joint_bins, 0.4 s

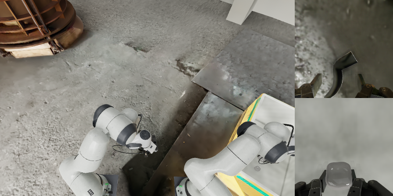R joints -49 55 -23 -87 20 123 -23, 230 -898 90, -13 19 -97, -83 -56 0, 46. L joints -40 38 1 -142 42 180 -4, 285 6 17, 0 0 -100, -98 -21 0, 70. Camera -111 -2 1353, 57 0 -82, 2 -100 2

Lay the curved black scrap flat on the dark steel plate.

128 128 128 128 128 128 128 18 129 128 127 129 128 127 128 87
